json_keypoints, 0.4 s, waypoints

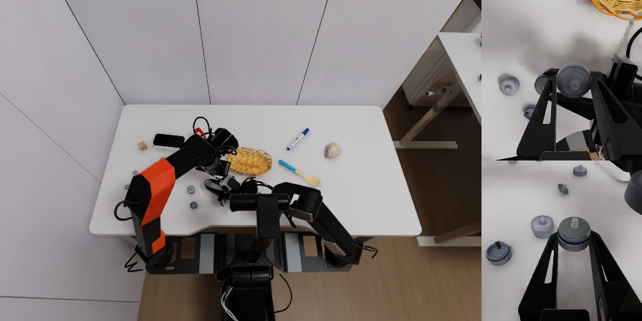R 229 146 55, 43 89 -15, 90 -43 0, 26. L 250 117 120, 27 -6 -96, -26 -97 -1, 29. Camera -167 38 937, 49 -1 -87, 0 -100 1
{"right": {"points": [178.1, 39.5, 73.2, 208.9, 156.2, 54.7, 250.0, 136.5, 54.6]}, "left": {"points": [218.3, 124.3, 235.4, 244.1, 93.1, 119.8, 256.7, 140.9, 120.2]}}

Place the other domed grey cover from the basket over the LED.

{"right": {"points": [178.1, 39.5, 72.8, 220.4, 150.7, 54.6, 238.4, 142.0, 54.5]}, "left": {"points": [192.9, 159.2, 209.1, 228.4, 145.2, 94.9, 230.5, 165.0, 94.8]}}
